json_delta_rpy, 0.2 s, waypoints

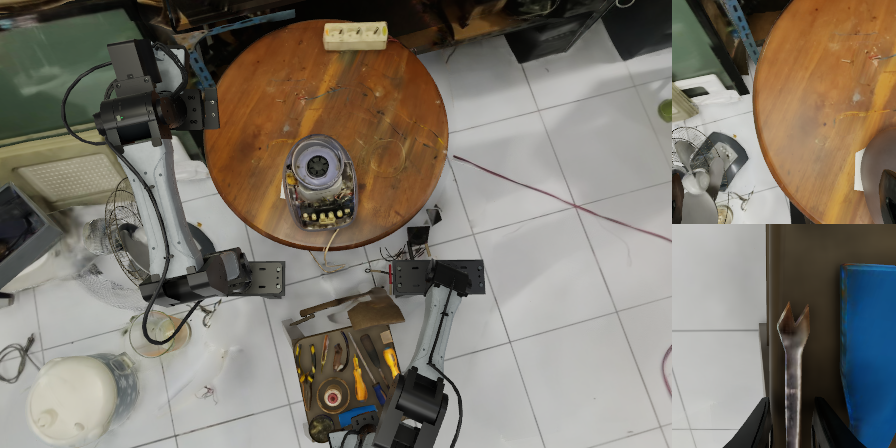R -369 -70 -202, 0 0 -100, 96 28 0, 22. L 284 272 306, 48 0 -88, 0 -100 0, 98. Camera -89 2 1104, 19 0 -98, -1 -100 0

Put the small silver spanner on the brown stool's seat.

{"right": {"position": {"x": -4.2, "y": 2.3, "z": 22.1}, "rotation": {"roll": 0.2, "pitch": 0.8, "yaw": 0.0}}, "left": {"position": {"x": 0.1, "y": -0.3, "z": 0.2}, "rotation": {"roll": 0.0, "pitch": -0.1, "yaw": -0.1}, "grip": 0.99}}
